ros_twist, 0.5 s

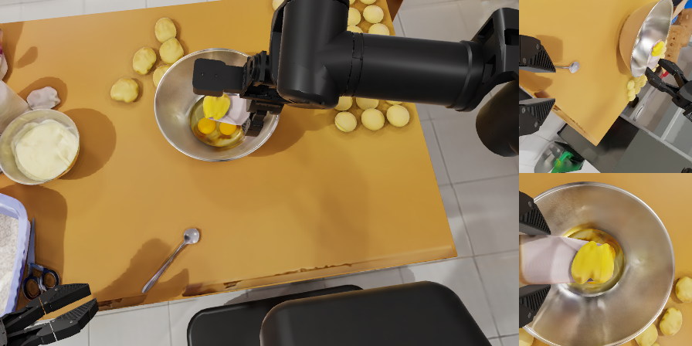R 507 29 131, 24 18 -95, 96 -19 21, 62. L 185 354 142, 35 -84 -42, -74 -52 42, 33. Camera 133 62 862, 31 -4 -95, -14 -99 0

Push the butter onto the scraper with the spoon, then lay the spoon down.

right_twist: {linear: {x: 0.048, y: 0.007, z: -0.021}, angular: {x: -0.12, y: -0.63, z: 0.01}}
right_gripper: {position: 0.050}
left_twist: {linear: {x: 0.000, y: 0.000, z: 0.000}, angular: {x: 0.00, y: 0.00, z: 0.00}}
left_gripper: {position: 0.034}
